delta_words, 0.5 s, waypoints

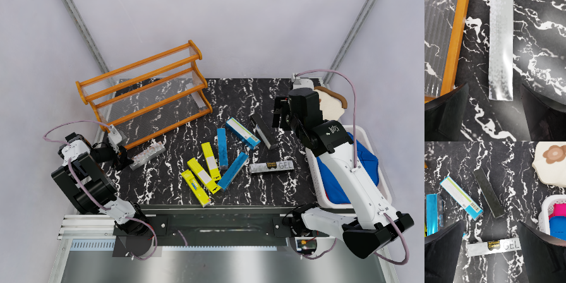R 234 638 469, 1 54 84, 100 1 -2, 68. L -365 855 440, 63 58 52, 62 3 -78, 67. Camera 941, -2 86 51, 100 2 0

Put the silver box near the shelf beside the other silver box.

R right 0 tipaway 0 close 1 L right 17 down 68 near 18 tipnear 4 cw 2 tipright 3 open 1
